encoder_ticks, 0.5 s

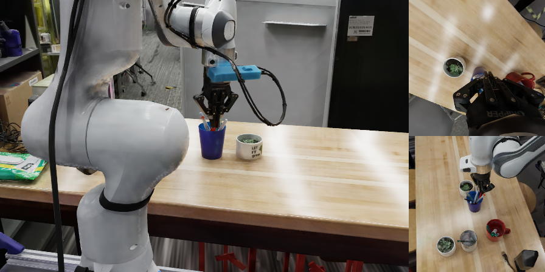R joints -5 8 -5 -124 3 131 -46, 534 -96 124, -4 2 -100, -55 84 4, 9. Camera -527 -234 529, 91 14 -38, 16 -99 0
1987,2137,1987,632,2087,3534,1521,9

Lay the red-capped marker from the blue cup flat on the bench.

1970,2064,1982,631,2075,3463,1509,0
